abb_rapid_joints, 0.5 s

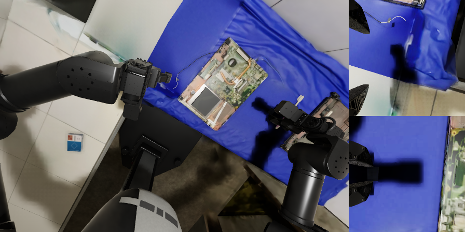R joints -53 -31 57 -52 28 15 75, 540 -323 13, 0 0 -100, 100 -1 0, 27. L joints -39 54 -53 -104 -47 -33 -78, 414 232 87, 17 4 -98, -22 98 0, 92. Camera 433 153 709, -21 -14 -97, 54 -84 0
T_ROB_R: MoveAbsJ [-52.9,-30.6,57.0,-52.4,28.3,15.1,74.6], vmax, fine, tool0;
T_ROB_R: g_MoveTo 27.5;
T_ROB_L: MoveAbsJ [-38.8,54.3,-52.9,-104.5,-47.1,-32.9,-78.5], vmax, fine, tool0;
T_ROB_L: g_MoveTo 92.4;

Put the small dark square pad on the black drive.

T_ROB_R: MoveAbsJ [-53.1,-35.5,55.7,-64.1,28.5,20.5,80.8], vmax, fine, tool0;
T_ROB_R: g_MoveTo 0.0;
